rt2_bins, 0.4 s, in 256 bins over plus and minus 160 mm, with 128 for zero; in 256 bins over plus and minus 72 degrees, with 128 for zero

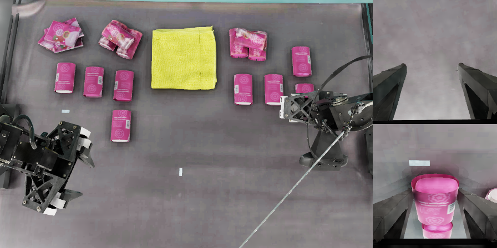R 111 -258 18, 40 0 -92, -1 100 0, 41. L -79 204 103, -7 -23 -97, 95 -31 0, 49. Camera -169 6 806, 28 1 -96, 2 -100 0

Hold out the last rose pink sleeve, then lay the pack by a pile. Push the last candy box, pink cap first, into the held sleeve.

0 128 128 130 127 128 128 23 128 128 128 128 128 128 57
